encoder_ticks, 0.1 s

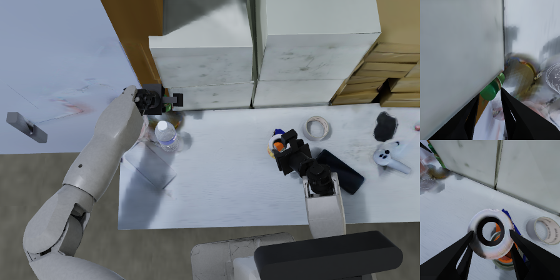R joints 20 2 4 124 28 -54 34, 451 -123 129, 66 27 -70, 38 -93 0, 57. L joints 50 49 -69 -79 -8 11 49, 683 252 94, 33 -27 -90, -92 13 -38, 40. Camera 187 141 1253, 27 -3 -96, -13 -99 0
2279,2074,2098,3463,2370,1430,2438,57,2619,2603,1263,1149,1954,2177,2611,40

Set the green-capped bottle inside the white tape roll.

2354,2121,1997,3520,2349,1443,2411,49,2619,2603,1263,1149,1954,2177,2611,42
